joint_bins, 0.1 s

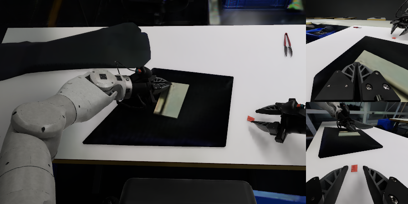R joints -15 -32 -38 -68 73 -30 38, 448 -239 20, 36 78 -51, 91 -42 0, 41. L joints 23 -67 25 -39 -80 -19 -38, 576 45 14, 35 -81 -47, -92 -40 -1, 0. Camera 5 8 868, 51 8 -86, 5 -100 -7

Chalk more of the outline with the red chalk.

129 128 128 127 127 129 127 131 128 128 128 128 128 128 128 0
